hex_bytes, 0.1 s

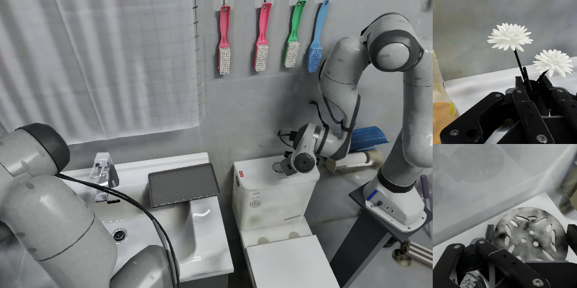R 378 992 914, 24 67 70, 94 0 -33, 81. L -600 879 686, 7 41 91, 100 0 -7, 23. Camera 966, 0 71 71, 100 0 0

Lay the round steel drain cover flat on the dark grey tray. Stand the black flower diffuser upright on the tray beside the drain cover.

8077FC7F580080080086E7FD801803800800800FFF
